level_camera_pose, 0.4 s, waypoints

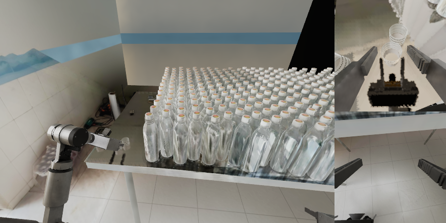R 498 539 275, 19 68 71, 97 0 -26, 92. L -244 499 576, 26 71 66, 93 1 -37, 50. Base. Head 14 30. Camera 535, -1 50 87, 100 1 0
R624635319519568571597500474092 L439625394526571566593501463050 B500500500 E500500

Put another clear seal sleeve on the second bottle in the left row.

R625635319519568571597500474092 L439627395526571566593501463050 E499499
